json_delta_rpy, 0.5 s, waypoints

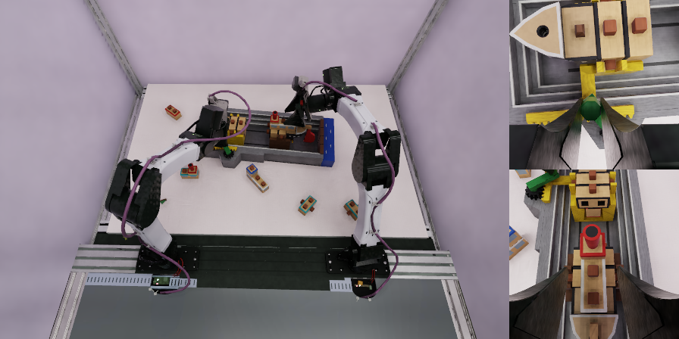R 476 -83 163, 9 93 -35, 100 -9 0, 53. L 420 152 109, 76 -13 -64, -17 -99 0, 18. Camera -168 6 935, 48 2 -88, 2 -100 -2

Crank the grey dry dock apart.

{"right": {"position": {"x": 0.2, "y": -0.1, "z": 0.2}, "rotation": {"roll": 0.2, "pitch": 0.2, "yaw": 0.1}, "grip": 0.62}, "left": {"position": {"x": -16.9, "y": 20.9, "z": -0.8}, "rotation": {"roll": 0.5, "pitch": 1.0, "yaw": 0.7}, "grip": 0.00}}
